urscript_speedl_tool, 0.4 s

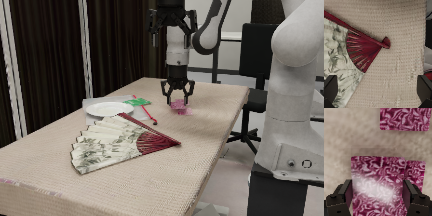R 64 386 1278, 0 100 0, 100 0 4, 53. L 25 118 942, 0 100 0, 93 0 -38, 85. Camera 422, 0 31 95, 100 0 0

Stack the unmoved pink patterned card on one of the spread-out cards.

speedl(in_tool([-0.010, 0.019, 0.043, 0.00, 0.01, -0.01]), a=5) # right
rq_move(125) # right
speedl(in_tool([0.000, 0.000, 0.000, 0.00, 0.00, 0.00]), a=5) # left
rq_move(0) # left
